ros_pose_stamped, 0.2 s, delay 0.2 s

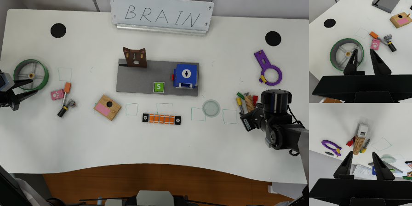R 335 -301 55, 40 7 -91, -50 85 -15, 59. L 390 436 58, 46 -68 -57, -82 -57 1, 39. Camera 195 14 951, 17 1 -99, 3 -100 0
right_pose: {position: {x: 0.3354, y: -0.3005, z: 0.0550}, orientation: {x: -0.270, y: 0.940, z: -0.023, w: 0.206}}
right_gripper: {position: 0.0589}
left_pose: {position: {x: 0.3897, y: 0.4364, z: 0.0583}, orientation: {x: 0.786, y: -0.411, z: 0.407, w: 0.218}}
left_gripper: {position: 0.0389}

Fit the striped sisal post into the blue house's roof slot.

right_pose: {position: {x: 0.3317, y: -0.3118, z: 0.0528}, orientation: {x: -0.211, y: 0.954, z: 0.005, w: 0.212}}
right_gripper: {position: 0.0591}
left_pose: {position: {x: 0.3899, y: 0.4363, z: 0.0583}, orientation: {x: 0.786, y: -0.411, z: 0.407, w: 0.218}}
left_gripper: {position: 0.0385}
